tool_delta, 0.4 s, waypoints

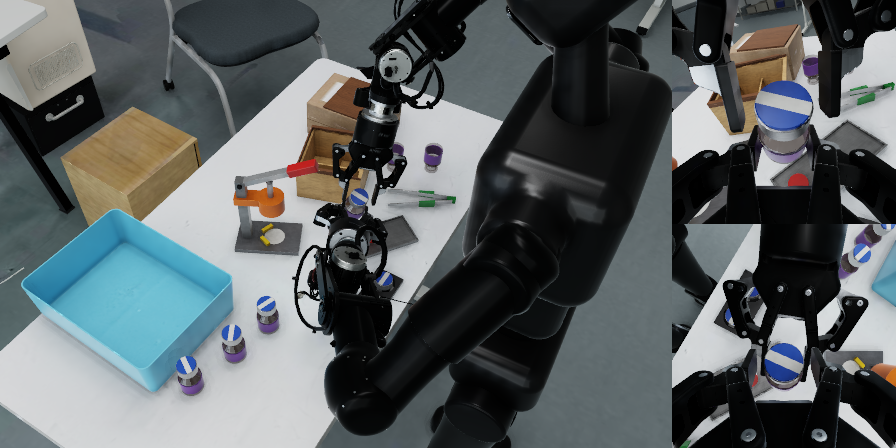R 52 880 852, -19 92 -34, -98 -19 6, 54. L 43 926 864, 10 38 92, 95 23 -20, 42. Camera 1068, 1 75 66, 100 -1 0

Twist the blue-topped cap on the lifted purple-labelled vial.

R500499477500500501503 L498499499501500500458
